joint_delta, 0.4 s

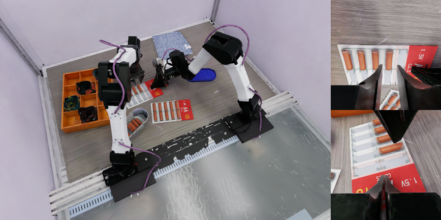R joints 28 127 59 45 -51 -12, 362 39 21, 13 96 -25, 98 -17 -13, 0. L joints -28 120 94 -45 -9 -31, 404 109 57, 34 -1 -94, 9 -99 4, 23. Camera -265 248 873, 47 -21 -86, -42 -91 0

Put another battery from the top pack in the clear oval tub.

R501513491461513500500 L493525513480516517499
